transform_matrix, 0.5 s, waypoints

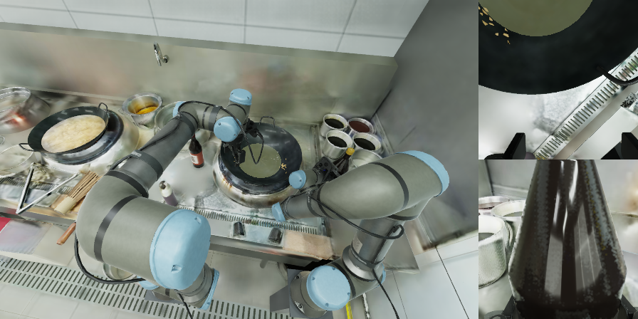R 522 -454 207, 47 -81 -34, -87 -50 0, 78. L 446 80 331, -7 8 -99, -79 -62 0, 87. Camera -109 11 1011, 63 4 -77, 9 -100 2
right matrix: 0.167 -0.866 0.472 0.522 -0.294 -0.501 -0.814 -0.454 0.941 -0.003 -0.338 0.207; gripper: 0.078
left matrix: 0.612 -0.788 -0.066 0.446 -0.784 -0.615 0.084 0.080 -0.107 0.000 -0.994 0.331; gripper: 0.087

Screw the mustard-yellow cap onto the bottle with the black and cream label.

right matrix: 0.184 -0.839 0.512 0.564 -0.282 -0.544 -0.790 -0.516 0.942 0.001 -0.336 0.183; gripper: 0.043
left matrix: 0.944 -0.292 -0.156 0.483 -0.288 -0.956 0.049 0.224 -0.164 -0.001 -0.987 0.281; gripper: 0.088
